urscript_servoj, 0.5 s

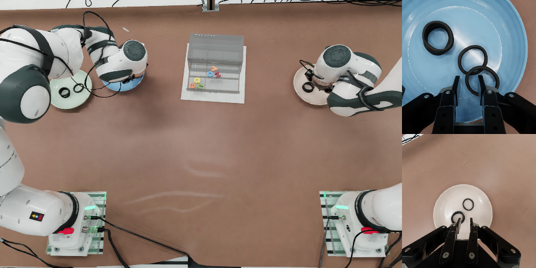R joints 9 10 3 -143 -50 157 101, 491 -439 70, 26 -25 -93, -68 -73 1, 28. L joints -15 30 -5 -120 52 150 -109, 582 350 27, 30 28 -91, 67 -74 -1, 28. Camera -44 20 1046, 32 3 -95, 0 -100 -3
servoj([0.1599, 0.1747, 0.0501, -2.4921, -0.8755, 2.7405, 1.7600]) # right
rq_move(176) # right
servoj([-0.2584, 0.5267, -0.0934, -2.0871, 0.9155, 2.6169, -1.9072]) # left
rq_move(175) # left

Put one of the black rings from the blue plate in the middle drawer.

servoj([0.1856, 0.2435, 0.0212, -2.4477, -0.9776, 2.7532, 1.8581]) # right
rq_move(175) # right
servoj([-0.2701, 0.5245, -0.0826, -2.0896, 0.9362, 2.6183, -1.9316]) # left
rq_move(174) # left
